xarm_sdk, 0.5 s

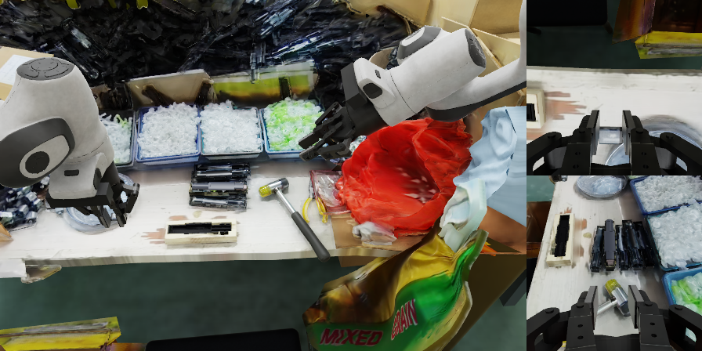R 497 -142 144, 8 76 -65, 99 -10 0, 28. L 410 236 81, 2 0 -100, 3 100 0, 20. Camera -124 -13 727, 69 -4 -72, -8 -100 -2
right.set_servo_cartesian([496.9, -142.0, 143.9, 179.9, -49.8, 84.1])
right.set_gripper_position(279)
left.set_servo_cartesian([409.5, 236.3, 81.0, -179.9, 1.2, 178.2])
left.set_gripper_position(201)

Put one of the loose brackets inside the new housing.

right.set_servo_cartesian([497.0, -142.0, 143.8, 179.9, -49.7, 84.1])
left.set_servo_cartesian([405.9, 149.7, 83.3, -180.4, -0.2, 177.4])
left.set_gripper_position(3)
